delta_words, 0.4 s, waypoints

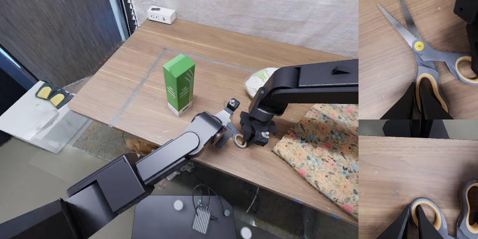R 220 497 196, -18 89 -41, -93 -2 36, 12. L 131 495 239, 37 85 36, 70 0 -71, 8. Base. Camera 510, 0 87 50, 100 0 0

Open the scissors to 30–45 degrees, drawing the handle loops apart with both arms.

R right 11 up 1 away 8 ccw 7 tipright 1 close 5 L left 5 up 1 away 6 tipaway 1 cw 3 tipleft 1 close 4
